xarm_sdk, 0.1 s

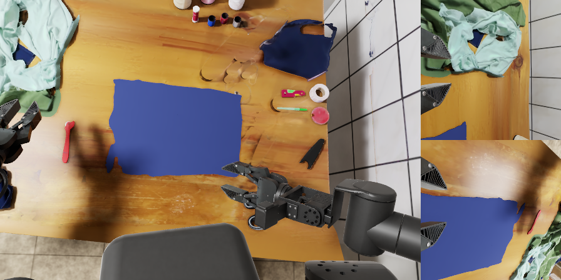R 233 -131 91, 32 68 -66, 91 -2 42, 47. L 396 349 143, 80 -9 -59, -10 -99 1, 37. Camera 166 -4 880, 20 -11 -97, -2 -99 10
right.set_servo_cartesian([233.0, -131.2, 90.5, 147.8, -38.8, 110.3])
right.set_gripper_position(368)
left.set_servo_cartesian([395.6, 348.6, 143.0, 179.3, -54.0, -5.4])
left.set_gripper_position(295)

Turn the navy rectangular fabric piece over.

right.set_servo_cartesian([243.4, -158.8, 135.4, 147.3, -38.3, 111.0])
right.set_gripper_position(391)
left.set_gripper_position(300)
